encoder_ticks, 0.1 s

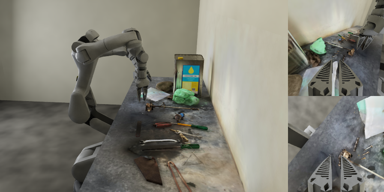R joints 44 -7 -113 -115 58 -48 38, 330 97 101, 0 8 -100, 78 62 5, 37. L joints 131 48 -63 -121 -40 25 -63, 359 368 172, 56 -59 -58, -73 -69 0, 26. Camera 546 -1764 811, -10 93 -34, 99 11 0
2552,1966,762,737,2709,1498,2482,37,3539,2591,1329,673,1589,2329,1332,26

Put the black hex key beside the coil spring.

2539,1996,708,711,2604,1559,2513,39,3539,2591,1329,673,1589,2329,1332,26
